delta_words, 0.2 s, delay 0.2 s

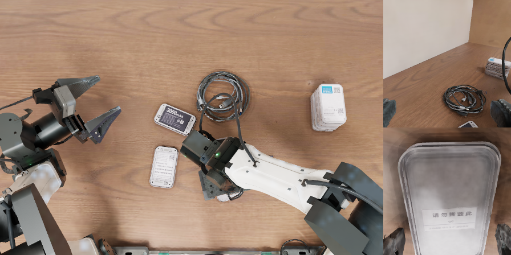R 70 870 154, 7 100 0, 97 -7 23, 75. L -189 665 297, 82 0 57, 57 -1 -82, 75. Camera 890, -2 95 33, 100 2 0

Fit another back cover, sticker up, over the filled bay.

R right 1 down 2 near 1 tipright 1 close 11 L right 0 open 1
